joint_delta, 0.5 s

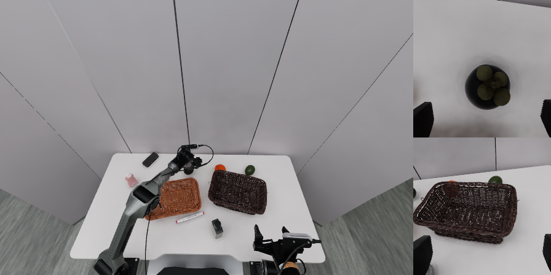R joints -7 -2 -28 7 59 -1, 116 -289 282, 89 3 -46, -2 -100 -9, 100. L joints -32 139 -123 15 63 -46, 499 64 111, 36 6 -93, 17 -99 0, 100. Camera -64 -50 1000, 66 0 -75, 1 -100 1

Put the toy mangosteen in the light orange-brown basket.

L503553511508438484500
